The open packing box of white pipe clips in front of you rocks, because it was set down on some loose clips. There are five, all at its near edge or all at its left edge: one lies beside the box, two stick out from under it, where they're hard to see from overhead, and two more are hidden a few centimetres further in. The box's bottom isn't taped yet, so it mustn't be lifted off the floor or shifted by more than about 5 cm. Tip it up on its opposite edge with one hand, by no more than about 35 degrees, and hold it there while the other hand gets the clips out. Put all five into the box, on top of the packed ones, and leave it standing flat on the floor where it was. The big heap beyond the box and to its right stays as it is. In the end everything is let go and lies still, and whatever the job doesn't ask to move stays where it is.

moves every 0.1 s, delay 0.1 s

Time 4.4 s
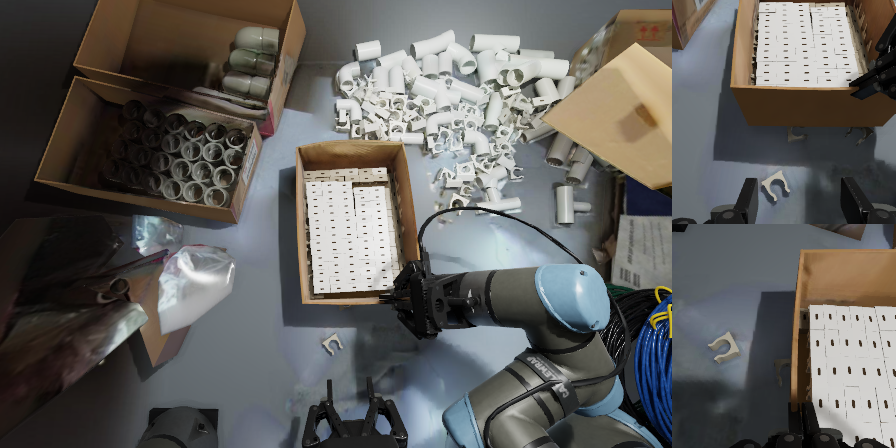C582 R521663241440580494490501600004 L505645210496582557600500507057

R498477511492500500497 L494531503496502499500
R498475513491500500497 L493535503495502499500
R498475513491500500497 L492536503494503500500
R498477515491500500497 L492537503494503500500
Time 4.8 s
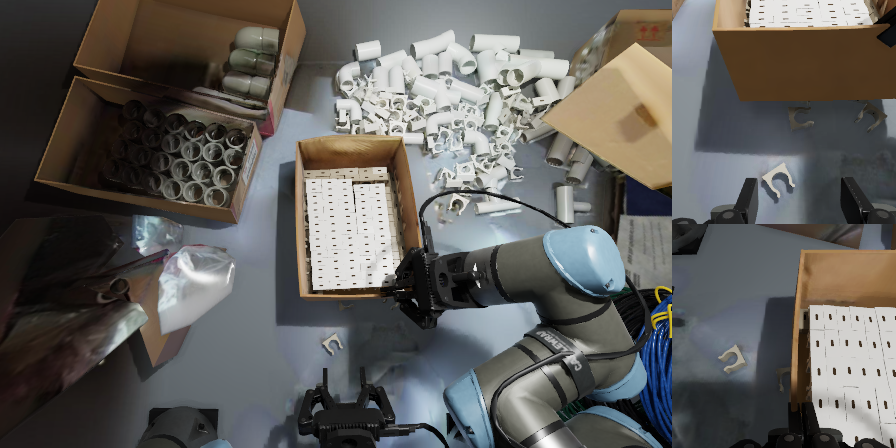C582 R521656244441579485490511599004 L503655211498585552600500504057

R498478514491500499497 L492538503494503500500
R499480514492500499497 L493536502495503500500
R499482512494500500497 L493534502495503500500
R499488509496500500497 L494528502496502500500
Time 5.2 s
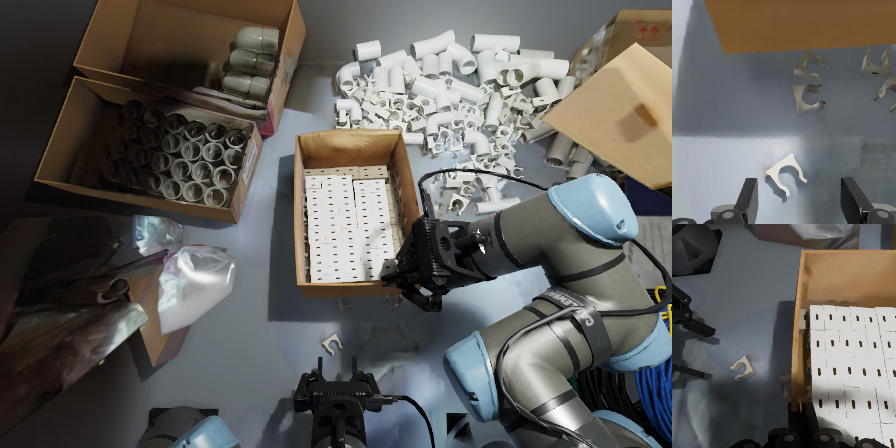C582 R520648249442578476490523597004 L500669212500589546600500500057

R499491507497500500497 L495523502496501500500
R499495505 L496516502
R499497503 L497512501498501500500
R499499502 L498506500
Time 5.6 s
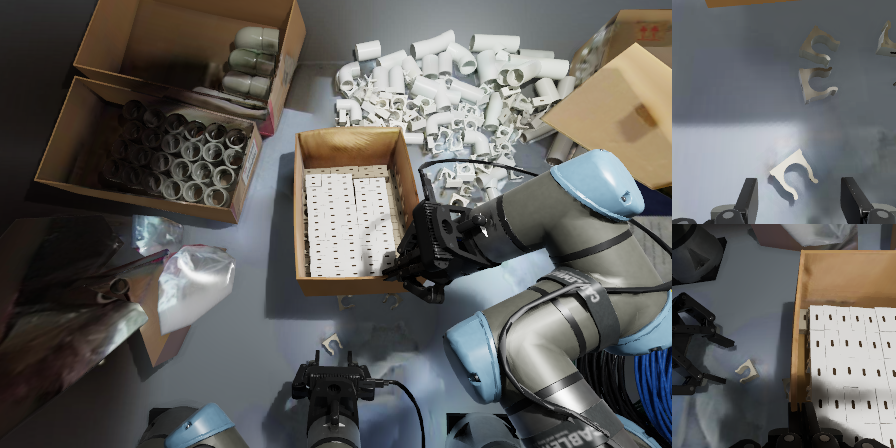C582 R520644252442577472490528596004 L499678213500591542600500498057

R499498502 L499503500
R499498502
R499498501
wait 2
L500508503500500499507
L499516506500500499507
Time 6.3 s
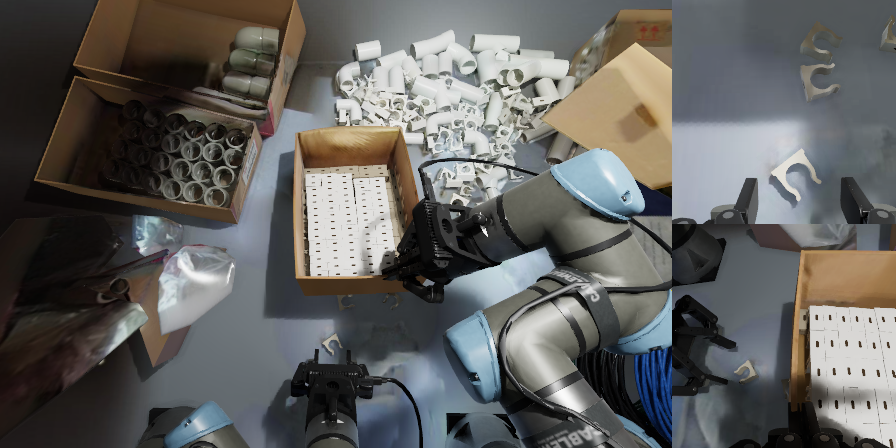C582 R520644252442577472491527596004 L498679213501591541600500497057

L499524508500500500507
L499525508
L500521506
L499515504
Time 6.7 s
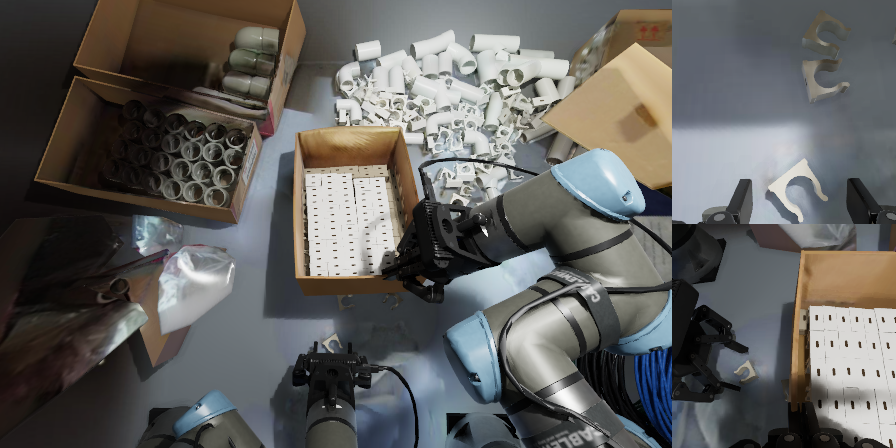C582 R520644252442577472491527596004 L498687216501591541600500497064

L500507502500500500460
L500503501500500500460
L500500500500500500460
L500500500500500500460
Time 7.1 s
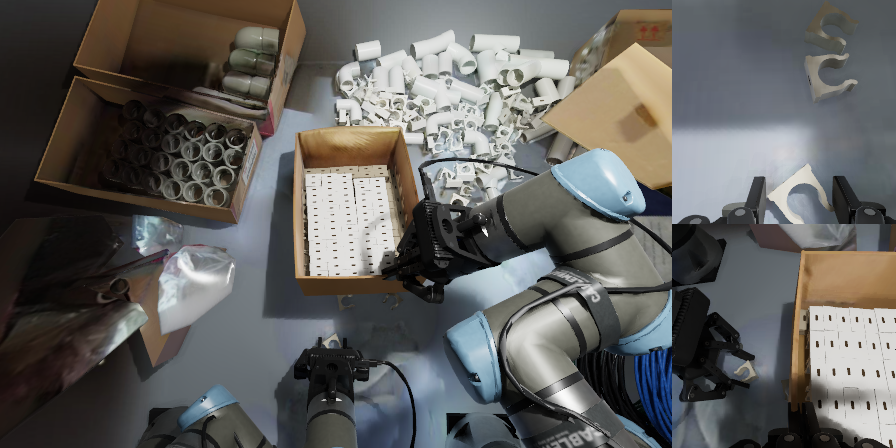C582 R520644252442577472491527596004 L498690217501591541600500497044

L500500500500500500460
L500500500500500500460
L500489497499500500460
L500477495
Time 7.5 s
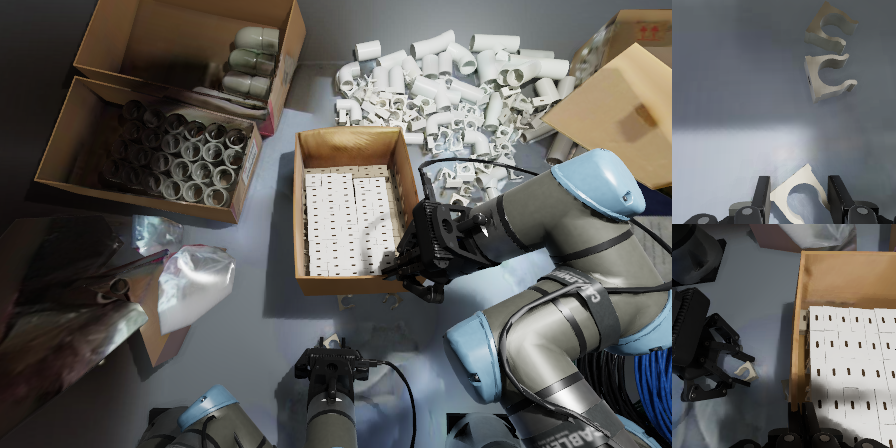C582 R520644252442577472491527596004 L498690217501591541600500497041

L500454499498499499490
L500440503497498498490
L499430516495497497490
L499431524494497498490
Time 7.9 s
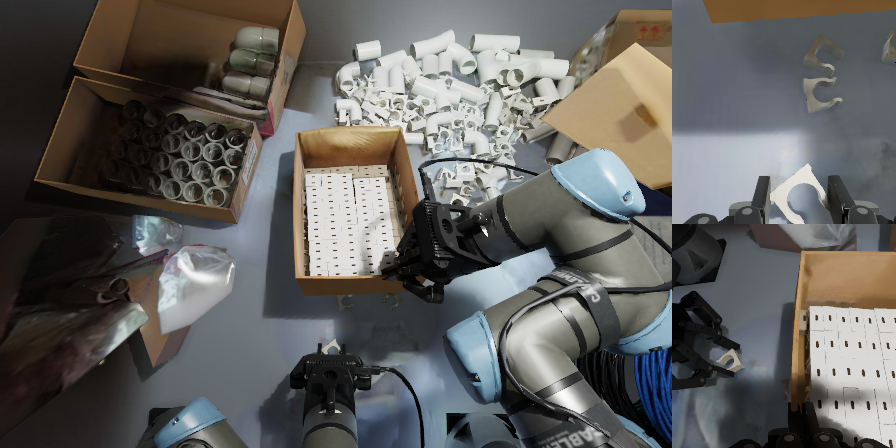C582 R520644252442577472491527596004 L498673217501593538600499499041

L498433533493496498490
L498434535493496498490
L497438541493495497490
L497441545492496497490
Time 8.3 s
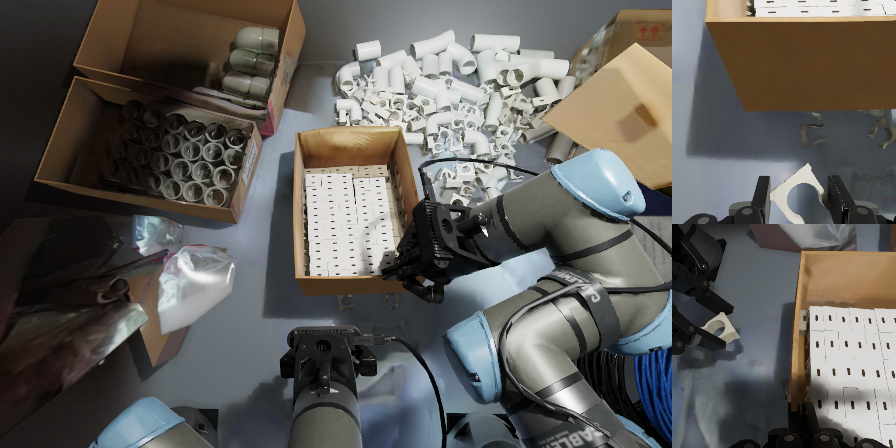C582 R520644252442577472491527596004 L497652226502595530600497504041

L497453552491495497490
L498463556490495498490
L499488560491495500490
L501505560491496501490
